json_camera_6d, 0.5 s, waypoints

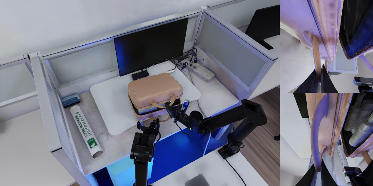R 151 79 1102, -74 -53 40, -3 63 78, 8. L 111 171 1202, 35 -63 69, 4 -73 -69, 7. Camera 1092, 0 -63 -77
{"right": {"position": [0.151, 0.079, 1.102], "rotation": [0.667, -0.565, 0.486, -0.031, 0.631, 0.776], "gripper": 0.008}, "left": {"position": [0.111, 0.171, 1.202], "rotation": [-0.937, -0.263, 0.229, 0.037, -0.728, -0.685], "gripper": 0.007}}

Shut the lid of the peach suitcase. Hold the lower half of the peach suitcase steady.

{"right": {"position": [0.160, 0.143, 1.155], "rotation": [0.674, -0.567, 0.473, 0.014, 0.650, 0.760], "gripper": 0.002}, "left": {"position": [0.111, 0.173, 1.203], "rotation": [-0.938, -0.262, 0.227, 0.038, -0.727, -0.685], "gripper": 0.000}}
